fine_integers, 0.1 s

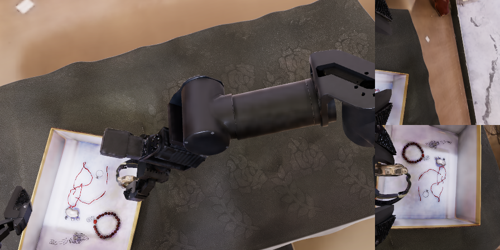R 352 94 148, 9 47 -88, 92 -37 -10, 65. L 376 334 297, 79 -21 -58, -28 -96 -4, 82. Camera 163 13 1165, 25 -7 -97, -28 -96 0
35198,9406,14822,-22906,-15066,-4893,6462,37631,33427,29689,26783,-4070,13874,8236

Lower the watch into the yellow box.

34502,12684,14188,-22648,-15300,-4721,3985,37631,33427,29689,26783,-4070,13874,8240
